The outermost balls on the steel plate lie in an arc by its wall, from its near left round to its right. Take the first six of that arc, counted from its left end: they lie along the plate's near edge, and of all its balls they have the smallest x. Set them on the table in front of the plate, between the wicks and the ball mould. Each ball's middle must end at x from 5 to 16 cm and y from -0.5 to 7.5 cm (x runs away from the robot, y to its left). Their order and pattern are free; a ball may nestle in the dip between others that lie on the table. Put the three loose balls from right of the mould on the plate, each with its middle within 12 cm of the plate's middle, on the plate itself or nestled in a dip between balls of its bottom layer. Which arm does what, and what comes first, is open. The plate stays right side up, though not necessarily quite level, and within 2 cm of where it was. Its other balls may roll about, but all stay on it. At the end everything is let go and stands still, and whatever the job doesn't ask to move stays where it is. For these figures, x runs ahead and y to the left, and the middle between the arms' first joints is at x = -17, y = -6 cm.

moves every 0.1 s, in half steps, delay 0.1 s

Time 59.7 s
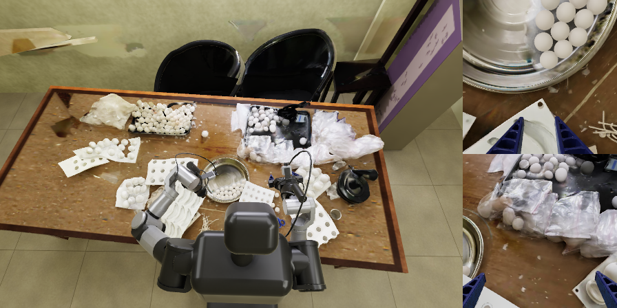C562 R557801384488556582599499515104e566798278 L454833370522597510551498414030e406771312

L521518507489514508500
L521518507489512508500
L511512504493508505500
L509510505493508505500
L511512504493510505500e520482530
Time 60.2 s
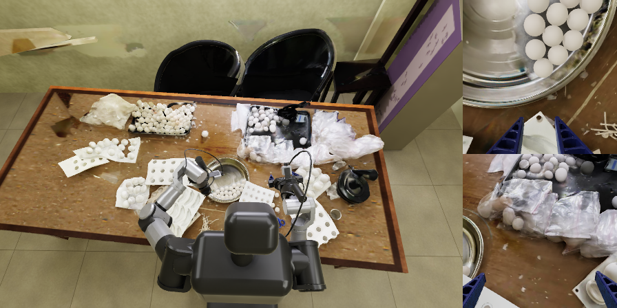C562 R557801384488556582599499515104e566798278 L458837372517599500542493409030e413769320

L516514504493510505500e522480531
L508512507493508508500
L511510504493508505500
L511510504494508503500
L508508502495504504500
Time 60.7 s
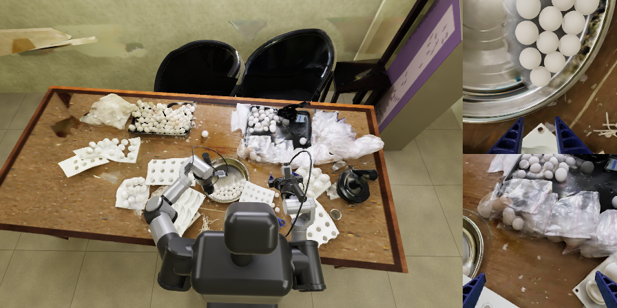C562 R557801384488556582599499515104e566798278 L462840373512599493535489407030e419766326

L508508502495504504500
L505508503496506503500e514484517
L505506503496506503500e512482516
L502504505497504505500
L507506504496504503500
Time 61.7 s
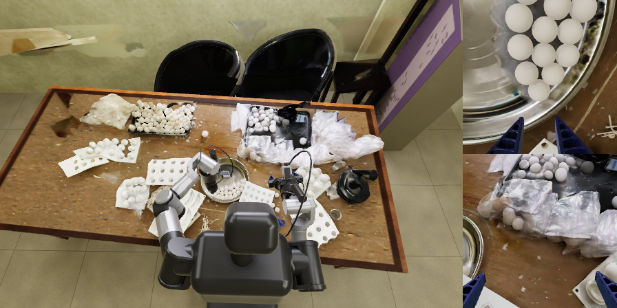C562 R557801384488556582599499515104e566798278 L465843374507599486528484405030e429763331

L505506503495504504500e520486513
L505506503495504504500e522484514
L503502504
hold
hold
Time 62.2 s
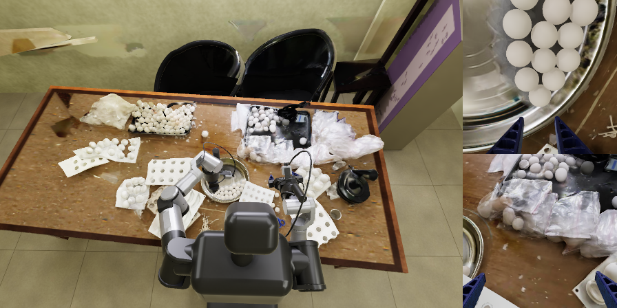C562 R557801384488556582599499515104e566798278 L466844375505598483526483405030e433761333

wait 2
L501508498
L502516497
L501518494
L498518495
L499516497
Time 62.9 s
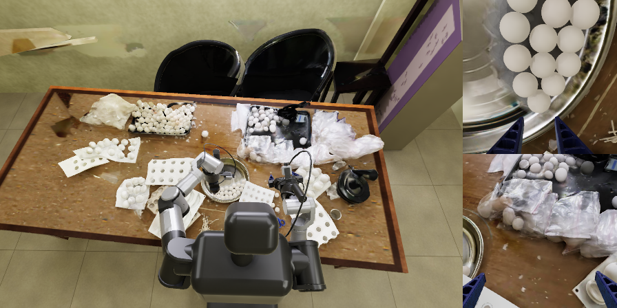C562 R557801384488556582599499515104e566798278 L467847374505598483526483405030e434762333

L499516497
L499514497
L497514496
L497512496
L497512496
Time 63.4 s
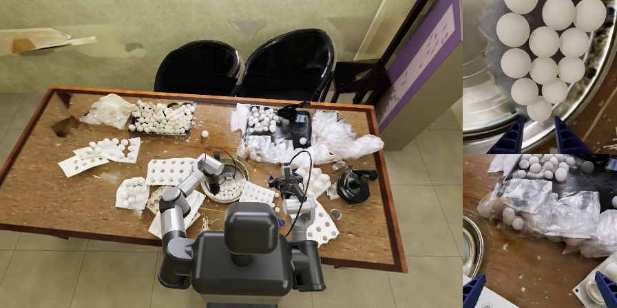C562 R557801384488556582599499515104e566798278 L467850374505598483526483405030e435763333

L499512497
L499512497
L497510496
L497510496
L499512497
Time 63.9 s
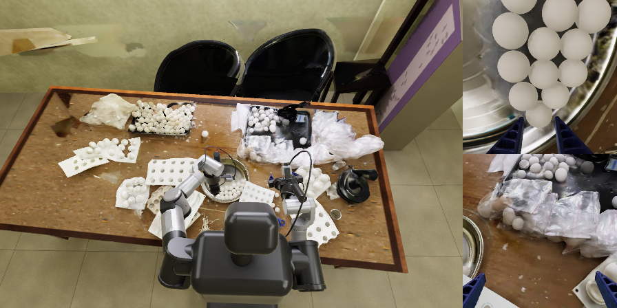C562 R557801384488556582599499515104e566798278 L467852373505598483526483405030e435764332

L499512497
L497512496
L497512498
L499508497
L498506499500500500494
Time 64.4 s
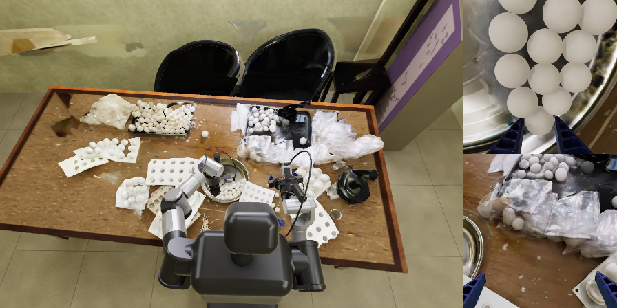C562 R557801384488556582599499515104e566798278 L467854373505598483526482405030e436765332

L498504499500500500494
L498502499500500500488
L499502497500502500488
L499502497500502500488
L498502499500500500494
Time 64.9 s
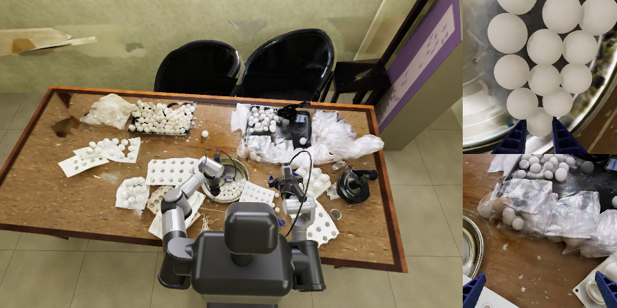C562 R557801384488556582599499515104e566798278 L467854373505598483525483405024e436765332

L498502499499500502494
L498502499499500502494
L498502499500500500504
hold
hold
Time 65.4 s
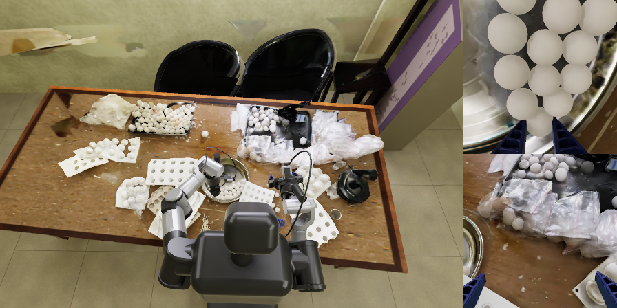C562 R557801384488556582599499515104e566798278 L467854373505598483525483405024e436765332

hold
hold
L500490500
L502478501
L504468505
L508470507
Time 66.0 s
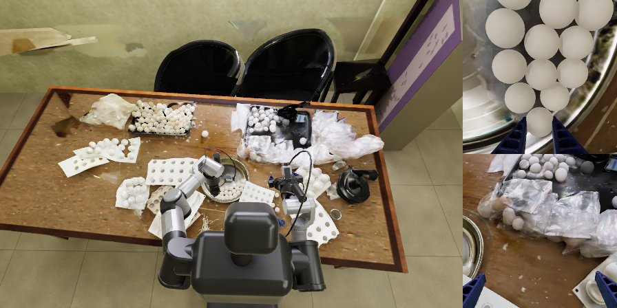C562 R557801384488556582599499515104e566798278 L467852373505598483526482405024e434765332

L509476496502500501500
L512480484503498502500
L510484478
L507484474503498499500
L506484476504498500500
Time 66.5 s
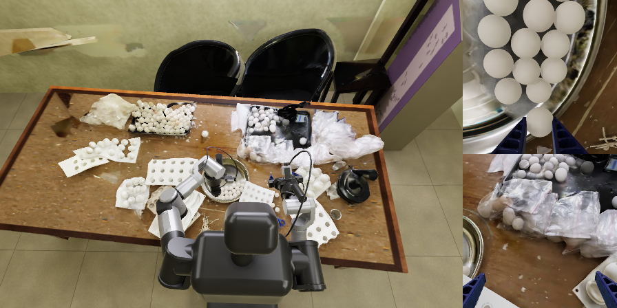C562 R557801384488556582599499515104e566798278 L469847369504599485528484405024e430764331

L507484479
L509490475503498499500
L506496473503496502500
L506500473503498502500
L508500473504498500500e481494494
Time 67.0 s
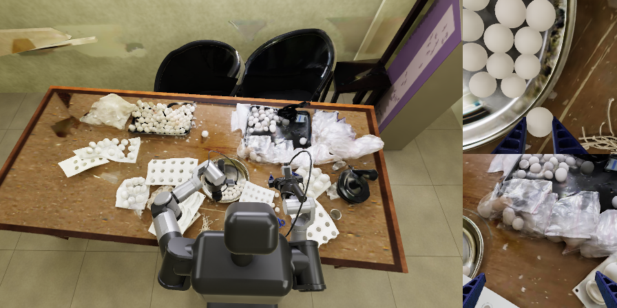C562 R557801384488556582599499515104e566798278 L470846362504599488531487406024e424766328

L505502471e478494495
L505500471503498502500
L506500473
L504498484
L504500484503498502500
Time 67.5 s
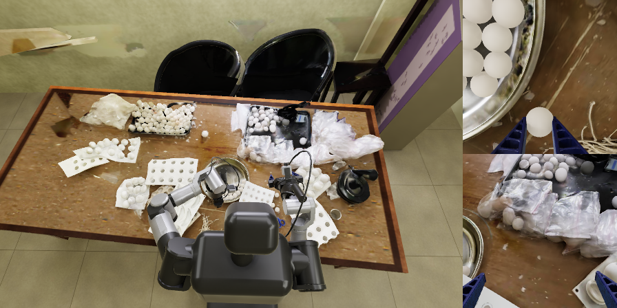C562 R557801384488556582599499515104e566798278 L471846356503599490533489406024e420766326

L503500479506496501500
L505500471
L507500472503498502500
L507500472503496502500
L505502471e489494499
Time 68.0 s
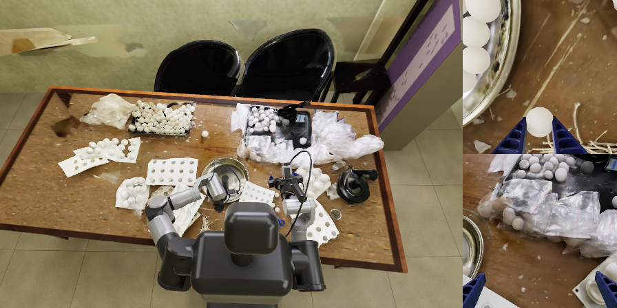C562 R557801384488556582599499515104e566798278 L473847349502600494537493407024e418767324

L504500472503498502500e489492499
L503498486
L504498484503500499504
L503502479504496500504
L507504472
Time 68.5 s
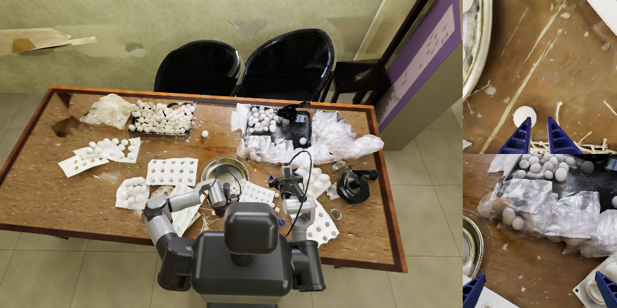C562 R557801384488556582599499515104e566798278 L473848343502600497539496408014e416767323

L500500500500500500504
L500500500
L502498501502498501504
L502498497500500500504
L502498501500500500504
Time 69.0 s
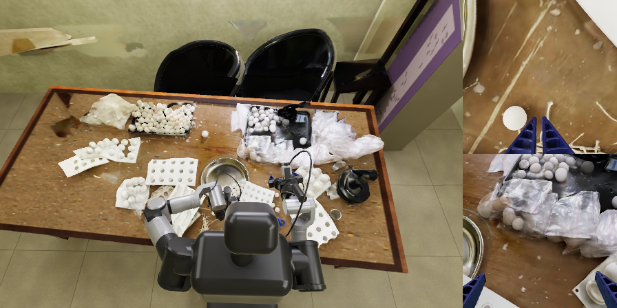C562 R557801384488556582599499515104e566798278 L473848342501600497540496408004e416768322

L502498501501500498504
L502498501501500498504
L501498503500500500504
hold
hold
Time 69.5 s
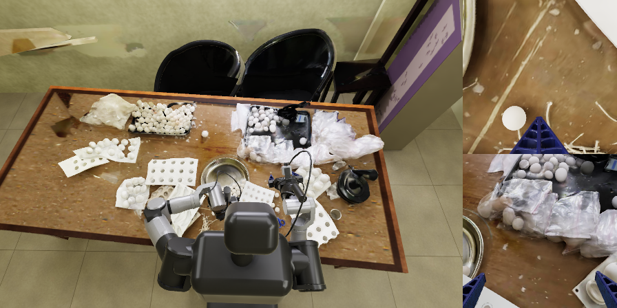C562 R557801384488556582599499515104e566798278 L473848342502600497540496408000e415768322

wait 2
L492500507502498501536
L482500511503496502536
L479500513503494502525
L482504511503494499506
L485506510503494499500
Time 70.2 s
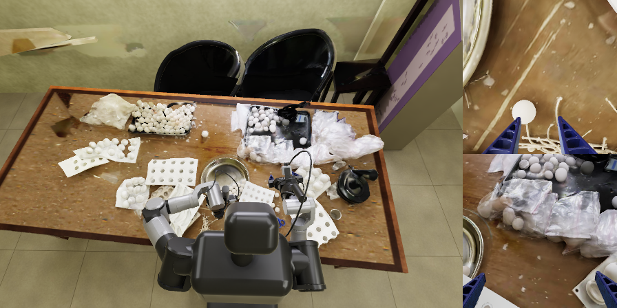C562 R557801384488556582599499515104e566798278 L470848344501600499543498410035e414767321

L484508507502494501500
L486506508
L486506508502494501500
L490504506
L495508502
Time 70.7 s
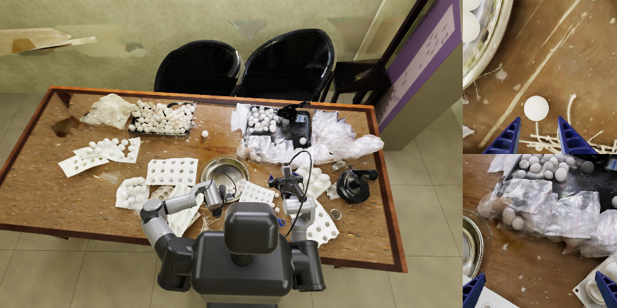C562 R557801384488556582599499515104e566798278 L467849346501600500546500411035e412767320

L497512501
L497514501
L498512499
L498512499
L499512497
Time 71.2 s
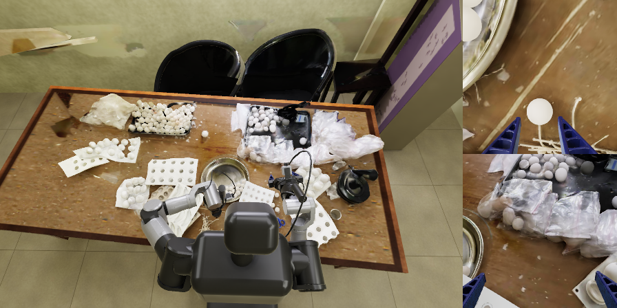C562 R557801384488556582599499515104e566798278 L467852346501600500547500412035e412768320

L498512499
L498510499
L498510499
L499510497
L499512497
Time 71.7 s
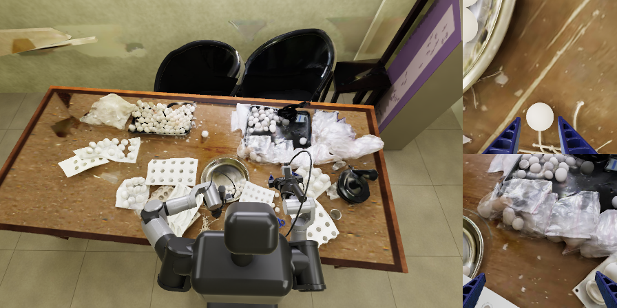C562 R557801384488556582599499515104e566798278 L467853346501600500547500412035e413769320

L501512498
L500510500
L498506499500500500494
L498504499500500500494
L498504499500500500488
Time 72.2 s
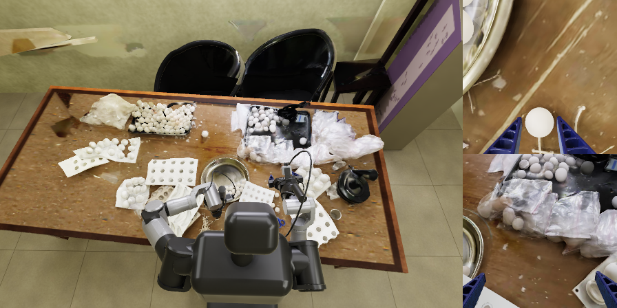C562 R557801384488556582599499515104e566798278 L467855346501600500547500412030e413769319

L498504499500500500488
L498504499499500502488
L498502499499500502488
L498502499500500500494
L498502499500500500494
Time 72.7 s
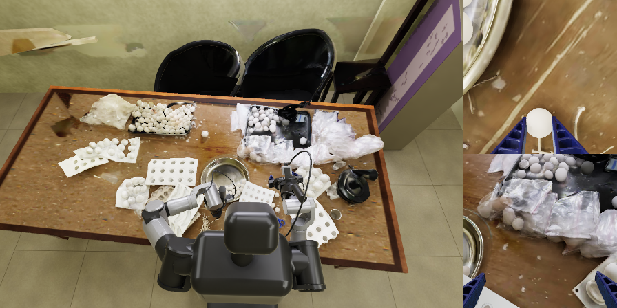C562 R557801384488556582599499515104e566798278 L467855346501600500547500411024e413769319

L498502499500500500494
L498502499500500500504
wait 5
L498490499
L498478499
L501470498
L503474502
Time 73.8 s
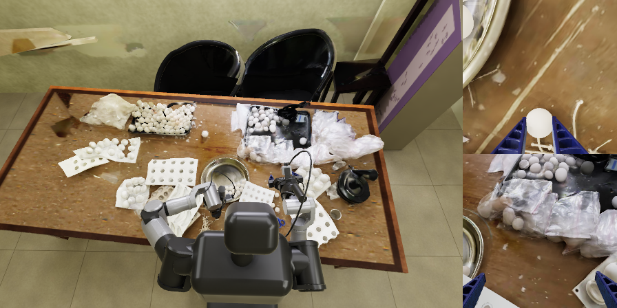C562 R557801384488556582599499515104e566798278 L467852346500600500546500411024e412768320

L507478495500498500500
L511478488
L516476484501498498500
L517476482
L516476484500498500500
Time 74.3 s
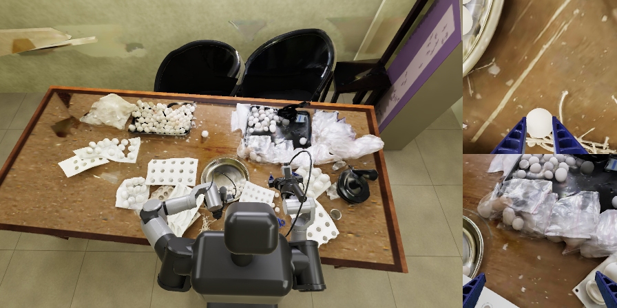C562 R557801384488556582599499515104e566798278 L469847342500600500548500412024e412767320

L512480486
L517492486501498498500
L518502480e505496507
L515508477e507496508
L513506480500500500500
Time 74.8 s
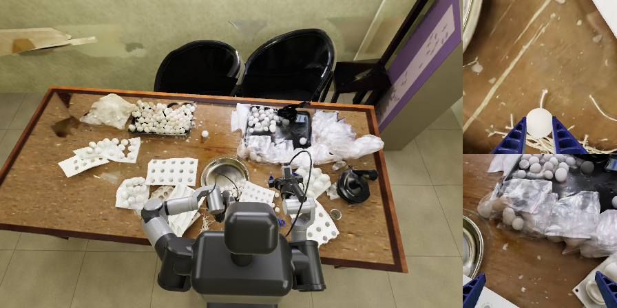C562 R557801384488556582599499515104e566798278 L472846338500600500550500413024e413767321

L513504484
L513504484500498500500
L511506485
L511504485
L509502489e502492508
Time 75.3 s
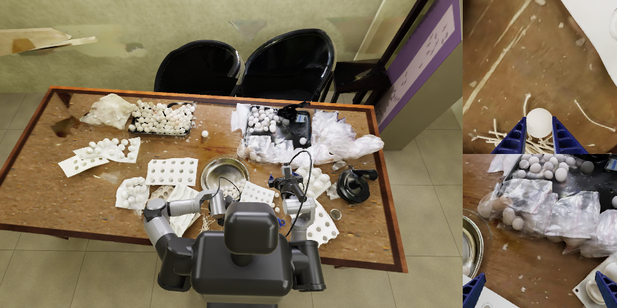C562 R557801384488556582599499515104e566798278 L475848334500600500551500414024e415768321

L506506494e502490508
L502508501
L500508500
L503508499
L504508497
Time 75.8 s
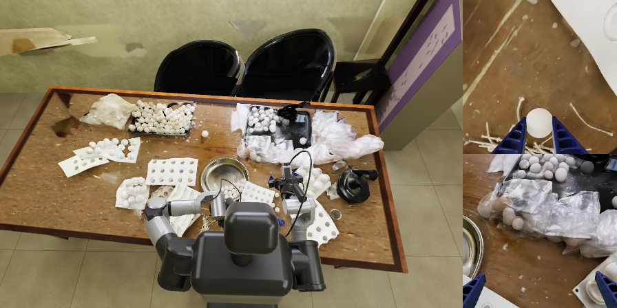C562 R557801384488556582599499515104e566798278 L475850333500600500551500414024e415768322

L503508499500498500500
L503508499
L503508499
L503508499
L503508499
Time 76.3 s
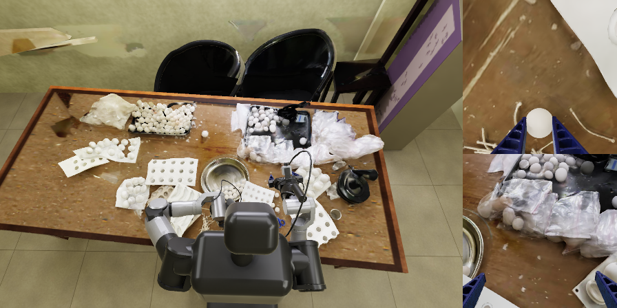C562 R557801384488556582599499515104e566798278 L475853333500600500552500414024e416769321

L504510497
L504510497
L504508497
L503506499
L502502501501500498514
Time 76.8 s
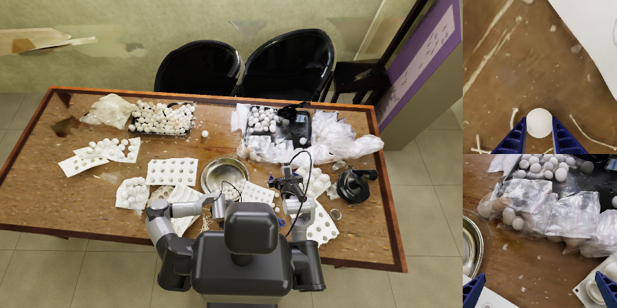C562 R557801384488556582599499515104e566798278 L475855333500600500552500414024e416770321

L502500501501500498506
hold
hold
hold
hold
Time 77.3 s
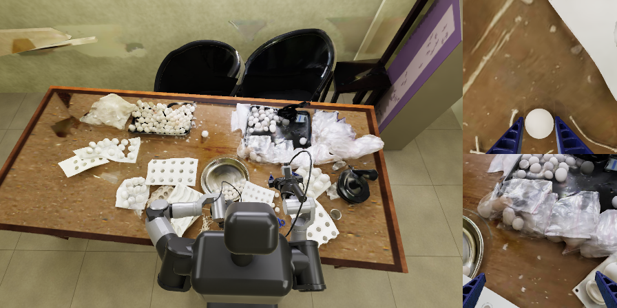C562 R557801384488556582599499515104e566798278 L476855333501600500552500414030e416770321

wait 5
L499488502
L501476503
L500470504
L500474504
L499482513
L499486522499498502500
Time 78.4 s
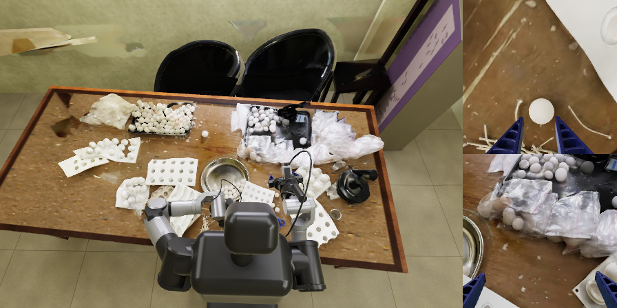C562 R557801384488556582599499515104e566798278 L476849334501600500552500414030e416768322

L495488529
L498488529
L498490529500498500500
L498490529
L498492520
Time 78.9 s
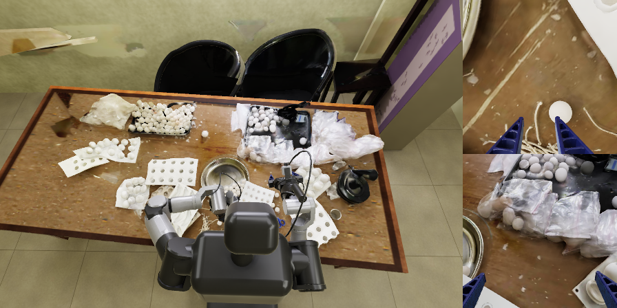C562 R557801384488556582599499515104e566798278 L475846341500600500553500415030e416766324

L499496522500498500500
L497500526
L499498531500496500500
L500498530
L500500530
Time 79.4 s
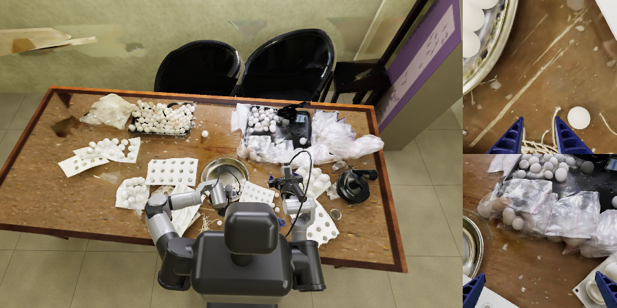C562 R557801384488556582599499515104e566798278 L474846347500600500554500416030e418764326

L500500530
L500500530
L500498530500496500500
L501500528
L500500530
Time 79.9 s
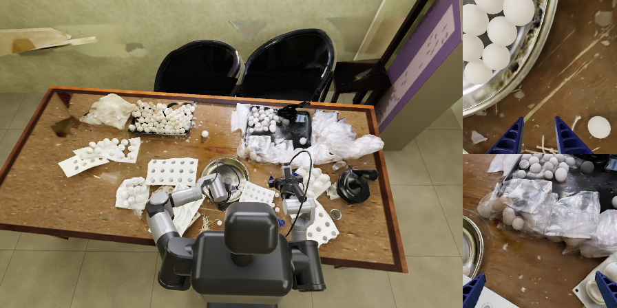C562 R557801384488556582599499515104e566798278 L474846355500600500555500417030e420763327

L499500527
L499498527
L501498523
L502498522
L502500517500498500500
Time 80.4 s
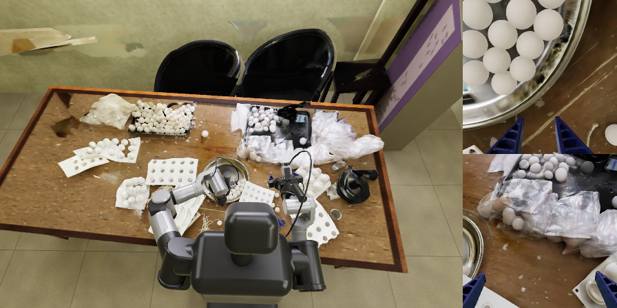C562 R557801384488556582599499515104e566798278 L473846361500600500555500417030e422762329

L501500514
L499500513
L501498514
L502498513
L503498511
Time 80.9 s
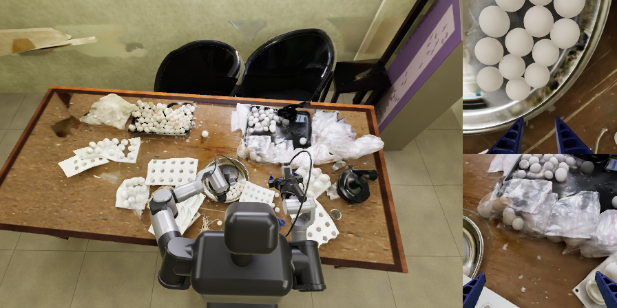C562 R557801384488556582599499515104e566798278 L473846364500600500556500417030e423762330

L501500510500498500500
L501500510
L501500510
L502498508
L502498508
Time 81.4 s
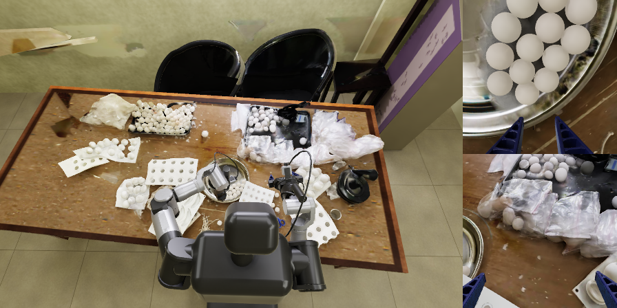C562 R557801384488556582599499515104e566798278 L472846367500600500556501417030e425762331

L502500508
L501500510
L501498510
L503498511499498497500
L504500509
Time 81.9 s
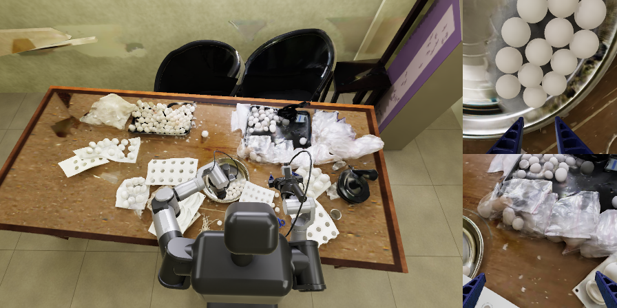C562 R557801384488556582599499515104e566798278 L472846369500600500557500418030e426761331

L502500505
hold
hold
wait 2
L502506501
L502512501
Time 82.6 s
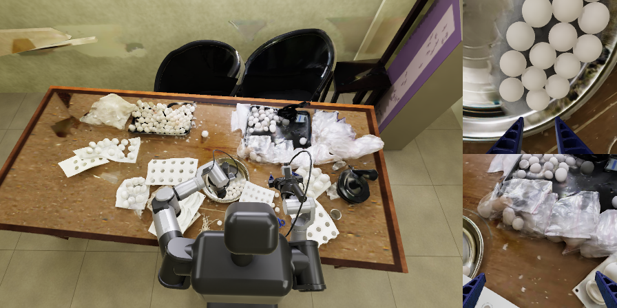C562 R557801384488556582599499515104e566798278 L473846370501600500557500418030e426761331

L500514500
L497516498
L497514498
L497514496
L499512497
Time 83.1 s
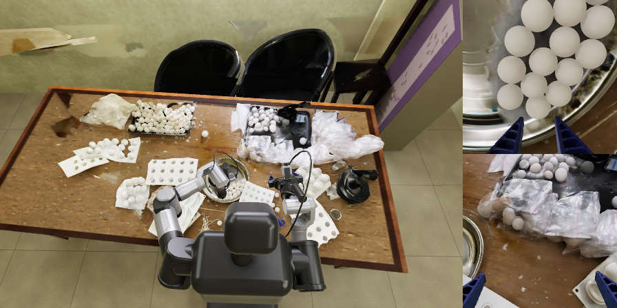C562 R557801384488556582599499515104e566798278 L473849370501600500557500418030e427763331

L497512498
L498512499
L497512498
L497512498
L497512498
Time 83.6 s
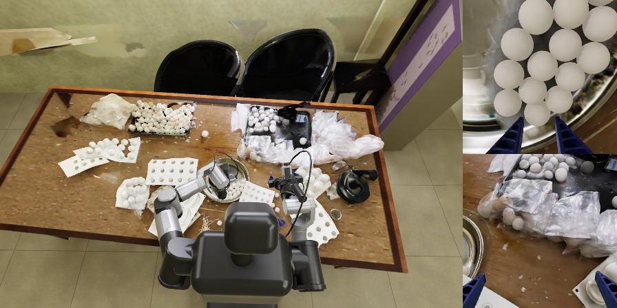C562 R557801384488556582599499515104e566798278 L473852370501600500557500418030e428764331

L499512497
L499512497
L497512498
L497512498
L497508498501500503494
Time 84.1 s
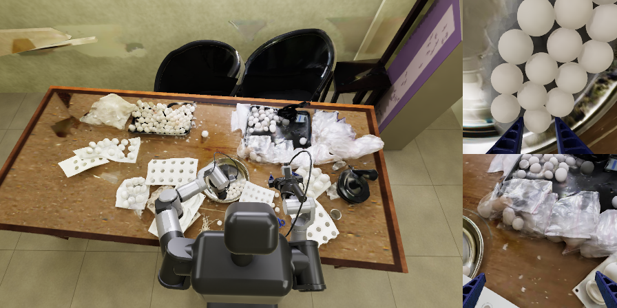C562 R557801384488556582599499515104e566798278 L473854370501600500557500418030e428764330

L497504498501500503494
L499502497499500502488
L499502497500500500488
L498502499500500500488
L498502499500500500494
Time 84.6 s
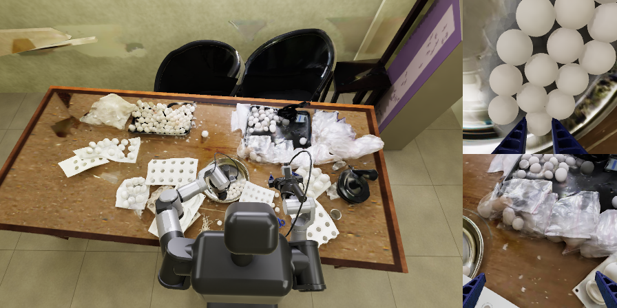C562 R557801384488556582599499515104e566798278 L473854370501600501557500418023e429765330

L498502499499498502494
L498502499499498502494
L498502499500500500504
hold
hold
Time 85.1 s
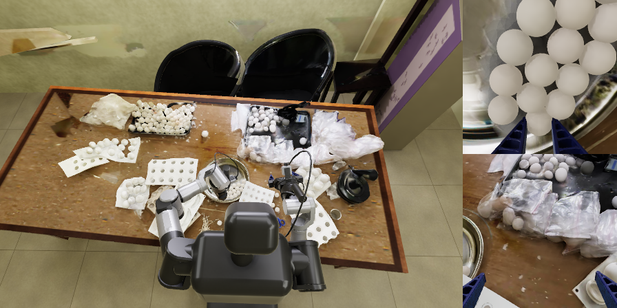C562 R557801384488556582599499515104e566798278 L473854370500600500557500418023e429765331

hold
hold
L499488502
L501478503
L506468506
L508472507
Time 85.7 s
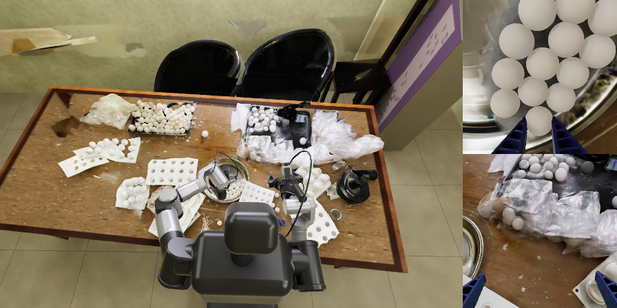C562 R557801384488556582599499515104e566798278 L473851370500600500557500418023e428764331

L509476496
L511478485500496500500
L515478481
L513480480501496498500
L514480478
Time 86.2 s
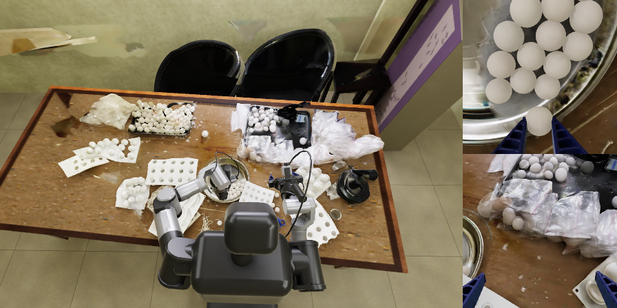C562 R557801384488556582599499515104e566798278 L475847367500600500560500420023e427763331

L511484481501498498500
L511492481501496498500
L508498477
L510500474500496500500
L508500473500494500500
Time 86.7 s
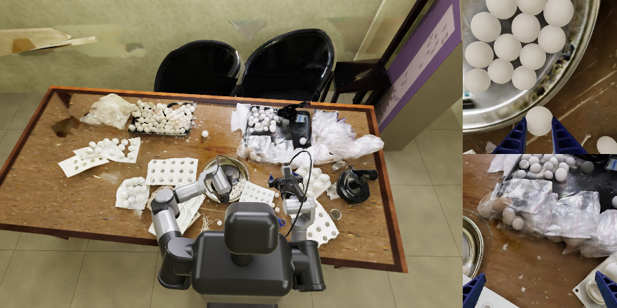C562 R557801384488556582599499515104e566798278 L477845361500600500563500422023e425763330

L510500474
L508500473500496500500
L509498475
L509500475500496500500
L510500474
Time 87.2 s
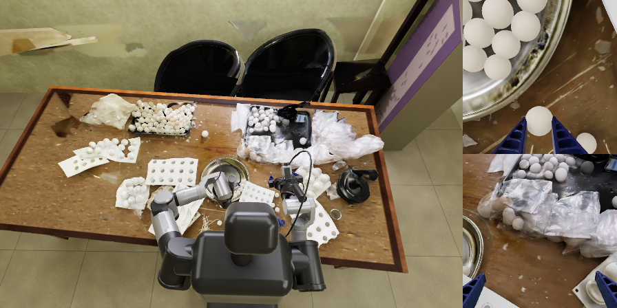C562 R557801384488556582599499515104e566798278 L479846354500600500566500425023e424765328

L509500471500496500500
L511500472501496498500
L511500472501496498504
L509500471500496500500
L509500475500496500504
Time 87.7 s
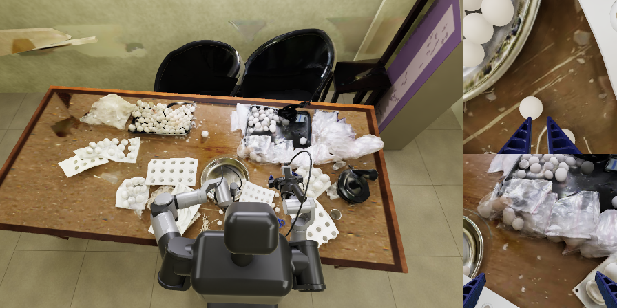C562 R557801384488556582599499515104e566798278 L480847347500600500569501428013e423767327

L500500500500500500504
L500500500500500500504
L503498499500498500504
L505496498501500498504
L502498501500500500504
